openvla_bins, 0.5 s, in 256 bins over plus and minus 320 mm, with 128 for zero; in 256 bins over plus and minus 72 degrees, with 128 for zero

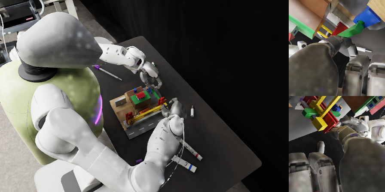R 121 43 1094, -32 -16 93, -89 38 -24, 24, tips -41 -76 199, -37 -106 197, -20 -74 103, 1 -77 96, 20 -84 87. L 59 -39 1193, 15 93 34, 96 -21 16, 0, tips -37 89 190, -37 95 190, -20 74 102, 0 76 96, 18 82 86. Camera 1023, 0 -60 -80

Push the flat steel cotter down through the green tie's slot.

128 128 128 128 128 128 71 128 128 128 128 128 128 128 128 128 128 128 128 128 128 128 128 128 129 129 128 128 0 128 128 128 128 128 128 128 128 128 128 128 128 128 128 128
